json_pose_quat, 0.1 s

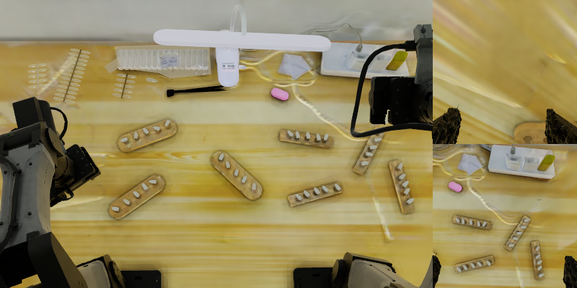R 278 -271 308, 46 0 -89, 1 -100 0, 94. L 203 298 62, -1 -1 -100, 58 -82 0, 65. Camera 1 22 967, 30 0 -96, -1 -100 0
{"right": {"position": [0.278, -0.271, 0.308], "rotation": [0.002, 0.971, 0.003, 0.237], "gripper": 0.094}, "left": {"position": [0.203, 0.298, 0.062], "rotation": [0.005, 0.953, 0.303, -0.008], "gripper": 0.065}}

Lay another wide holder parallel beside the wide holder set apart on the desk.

{"left": {"position": [0.200, 0.328, 0.071], "rotation": [0.001, 0.966, 0.257, -0.004], "gripper": 0.066}}
